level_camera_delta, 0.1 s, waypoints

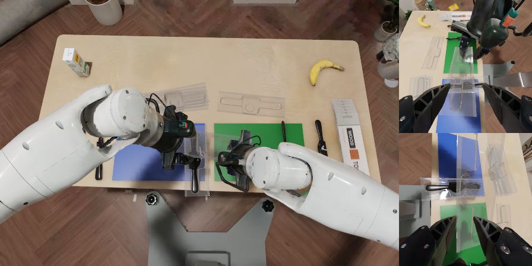R 80 716 151, -31 90 30, 11 -28 95, 31. L -36 626 161, 48 88 0, -1 0 -100, 63. Camera 854, -1 96 29, 100 1 0

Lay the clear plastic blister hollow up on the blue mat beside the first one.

R496499495500499501496 L500500500500500500501
